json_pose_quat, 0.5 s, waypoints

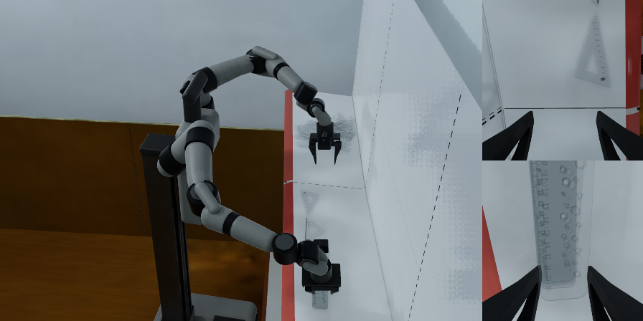R 522 -480 41, 11 25 -96, 99 7 13, 43. L 490 17 140, 10 -26 -96, -99 -3 -10, 61. Base. Camera 492 -1514 1170, -16 81 -56, 98 19 0
{"right": {"position": [0.522, -0.480, 0.041], "rotation": [0.043, -0.671, -0.729, -0.130], "gripper": 0.043}, "left": {"position": [0.490, 0.017, 0.140], "rotation": [0.056, 0.707, -0.693, 0.129], "gripper": 0.061}, "base": [0.000, 0.000, 0.000]}

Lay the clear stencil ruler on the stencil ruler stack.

{"right": {"position": [0.520, -0.487, 0.034], "rotation": [0.035, -0.679, -0.721, -0.133], "gripper": 0.037}, "left": {"rotation": [0.056, 0.707, -0.692, 0.130], "gripper": 0.062}}
